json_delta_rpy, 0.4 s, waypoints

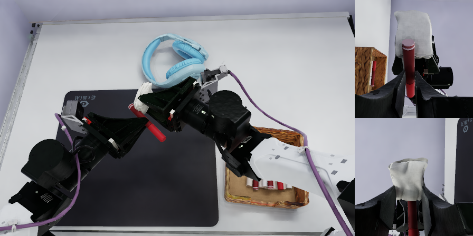R 307 76 218, 59 80 -7, -5 -5 -100, 37. L 261 88 214, 79 -61 -4, 4 -1 100, 13. Camera 10 -17 737, 44 5 -89, 2 -100 -4

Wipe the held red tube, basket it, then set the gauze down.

{"right": {"position": {"x": -45.1, "y": -39.9, "z": -0.4}, "rotation": {"roll": 0.1, "pitch": -0.1, "yaw": 0.7}, "grip": 0.00}, "left": {"position": {"x": -0.3, "y": -0.3, "z": 2.9}, "rotation": {"roll": -0.1, "pitch": -0.6, "yaw": 0.0}, "grip": 0.00}}
